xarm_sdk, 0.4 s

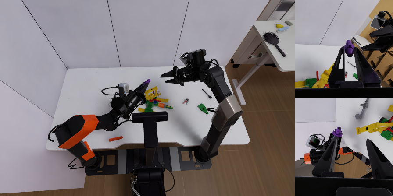R 308 -92 301, 26 81 -52, 3 -55 -83, 53. L 292 4 282, 78 -62 12, -57 -61 55, 17. Camera -144 24 921, 49 -3 -87, -5 -100 1
right.set_servo_cartesian([307.5, -91.8, 300.6, -122.2, -9.8, -12.0])
right.set_gripper_position(488)
left.set_servo_cartesian([292.2, 4.4, 282.0, 77.6, -55.4, 61.7])
left.set_gripper_position(155)

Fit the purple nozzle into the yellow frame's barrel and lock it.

right.set_servo_cartesian([291.0, -95.1, 271.7, -133.4, -33.1, -0.4])
right.set_gripper_position(552)
left.set_servo_cartesian([281.4, 40.8, 238.7, 100.2, -39.0, 36.3])
left.set_gripper_position(0)
